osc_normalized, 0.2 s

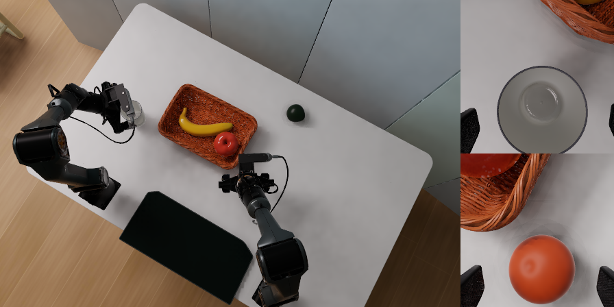R 238 -65 66, 20 20 -96, 54 -84 -6, 92. L 239 358 104, 33 -30 -89, -66 -75 1, 99. Camera 34 -137 1391, 19 11 -98, 50 -86 0

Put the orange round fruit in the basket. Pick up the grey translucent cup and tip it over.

[0.001, -0.001, -0.057, 0.000, 0.000, 0.000, -0.86, 0.018, -0.017, -0.049, 0.001, 0.004, 0.010, -1.00]
